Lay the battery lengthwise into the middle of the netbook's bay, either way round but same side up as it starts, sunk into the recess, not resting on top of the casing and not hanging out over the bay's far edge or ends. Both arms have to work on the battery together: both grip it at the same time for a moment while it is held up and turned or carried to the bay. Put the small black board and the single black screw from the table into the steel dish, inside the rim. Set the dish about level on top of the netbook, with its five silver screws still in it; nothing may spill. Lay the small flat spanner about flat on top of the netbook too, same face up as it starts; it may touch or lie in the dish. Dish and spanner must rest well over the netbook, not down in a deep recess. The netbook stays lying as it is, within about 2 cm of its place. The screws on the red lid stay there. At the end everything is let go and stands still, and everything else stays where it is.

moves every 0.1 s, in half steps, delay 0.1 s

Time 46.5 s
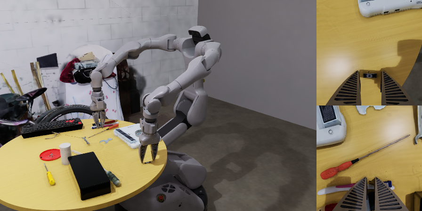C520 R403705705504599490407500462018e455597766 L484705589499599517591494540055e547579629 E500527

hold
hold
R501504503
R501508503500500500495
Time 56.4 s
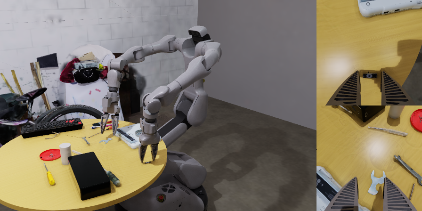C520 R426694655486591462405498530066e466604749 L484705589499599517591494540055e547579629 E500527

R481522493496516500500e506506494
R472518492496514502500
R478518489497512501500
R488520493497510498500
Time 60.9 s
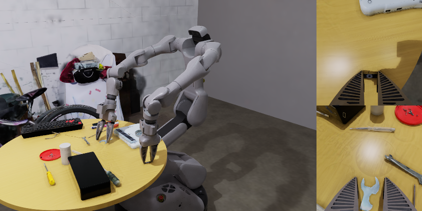C520 R419704652479589460411499545066e471609746 L484706589499599517591494542035e545579630 E500527

hold
hold
L502496501
L502488501
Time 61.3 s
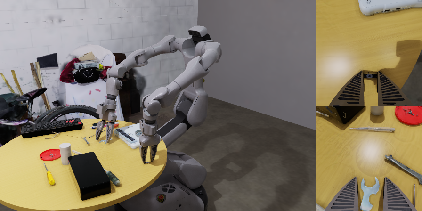C520 R419704652479589460411499545066e471609746 L484706589500599517591493541035e544580630 E500527

L500474500
L499462495
L499472495
L500488493
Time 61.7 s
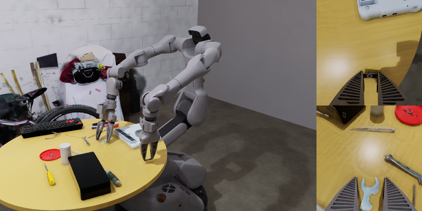C520 R419704652479589460411499545066e471609746 L484702590500598518591493541035e546577630 E500527

L500498493
L500498493
L501498494
L501498494
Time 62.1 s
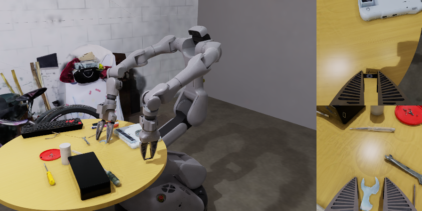C520 R419704652479589460411499545066e471609746 L484701590500598518591493541035e547576629 E500527

L500500496
L500500496
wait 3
L497486510
L496472519
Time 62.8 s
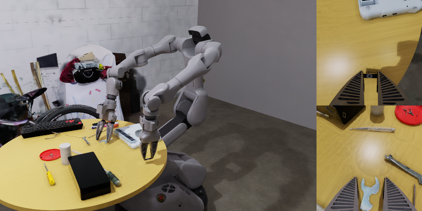C520 R419704652479589460411499545066e471609746 L484701590500598517591493541035e547575629 E500527

L491468541499502502500
L487472560499504502500
L486478557
L486484557501504503500
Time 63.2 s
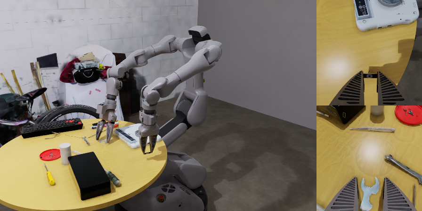C520 R419704652479589460411499545066e471609746 L483696599500599517592493540035e552568628 E500527

L489488565499506502500
L489488568e504466505
L486490569500506500500e498470508
L479488574502506501500
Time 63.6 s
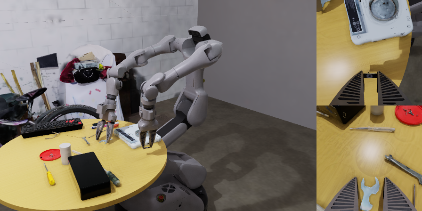C520 R419704652479589460411499545066e471609746 L481695611501599516593493537035e555562628 E500527

L482492576502506501500
L487494576
L486494578502504501500
L488494574502506501500
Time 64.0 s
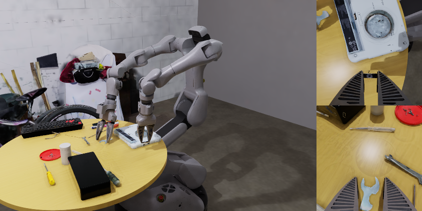C520 R419704652479589460411499545066e471609746 L478694623501599516594493534035e554559629 E500527

L487494576500506500500
L486494578500506500500
L487496576
L491498574502504501500
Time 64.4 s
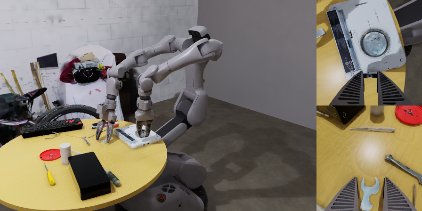C520 R419704652479589460411499545066e471609746 L475693639501599516595494530035e551556631 E500527

L493500570502506501500
L493500561
L495502539
L499506532
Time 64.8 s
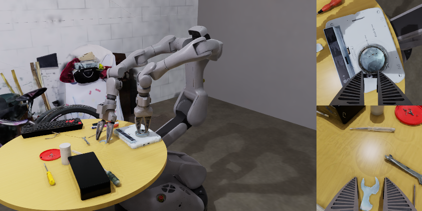C520 R419704652479589460411499545066e471609746 L473692650501599516596495528035e548555633 E500527

L500510535501502498500
L502510536
L502510532e494512499
L502508524501502498500e497512498
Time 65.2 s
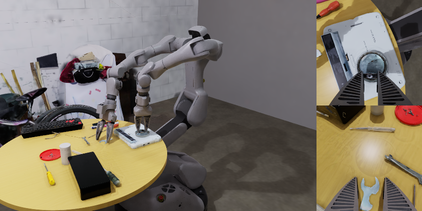C520 R419704652479589460411499545066e471609746 L472693655501599516596495527035e546555634 E500527

L508510514
L506510509
L503514507
L501516505
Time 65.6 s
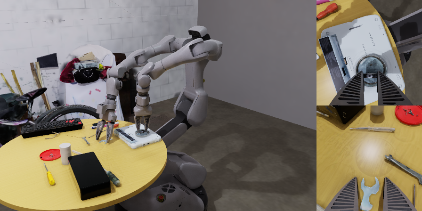C520 R419704652479589460411499545066e471609746 L472694658502599516596494526035e545557634 E500527

L500516504
L501512503
L501508503
L501504503
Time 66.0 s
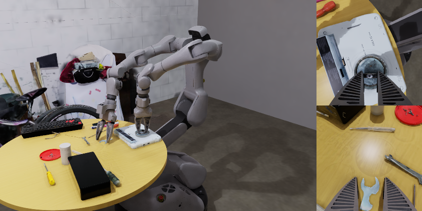C520 R419704652479589460411499545066e471609746 L472696658502599516596494526035e544558634 E500527

L501504503
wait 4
L499500502502500501515
L500500500502500501515
L500500500500500500509
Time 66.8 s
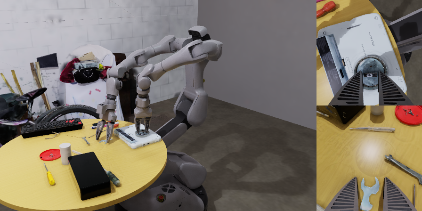C520 R419704652479589460411499545066e471609746 L472697658501599516596494526044e544558634 E500527

hold
hold
hold
L502484497
L505468496
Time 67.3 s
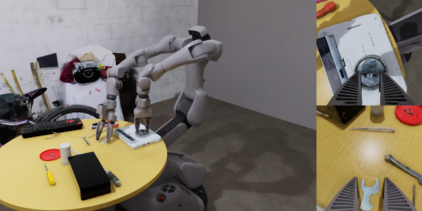C520 R419704652479589460411499545066e471609746 L472697658502599516596494526048e545558634 E500527

L518462474
L532466454
L528472454
L525474459
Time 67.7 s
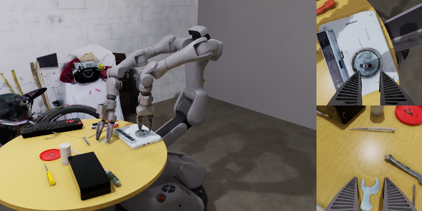C520 R419704652479589460411499545066e471609746 L477691653502599516596494526048e551555632 E500527

L525478462
L521480466
L517484473e536504487
L513486478e531504488
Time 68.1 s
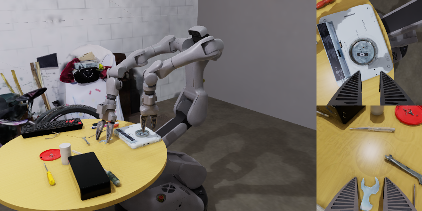C520 R419704652479589460411499545066e471609746 L482688645502599516596494526048e559553629 E500527

L514492485
L512494488
L507492488
L506492490
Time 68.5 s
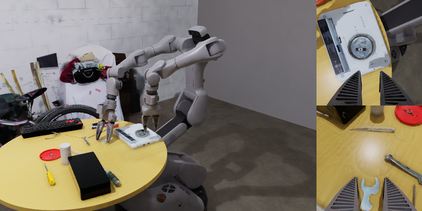C520 R419704652479589460411499545066e471609746 L485687642502599516596494526048e563554628 E500527

L506492490
L506494490
L505494491
L503494495
